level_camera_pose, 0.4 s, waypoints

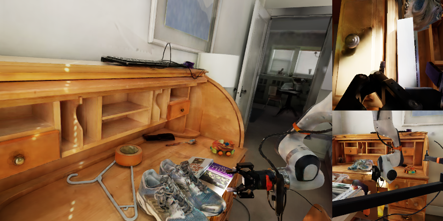R 292 441 664, -98 18 4, -17 -98 12, 69. Camera 456, 3 26 97, 99 -10 0
R573610416402518504483402512069

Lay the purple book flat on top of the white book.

R573611415402519505482402512070
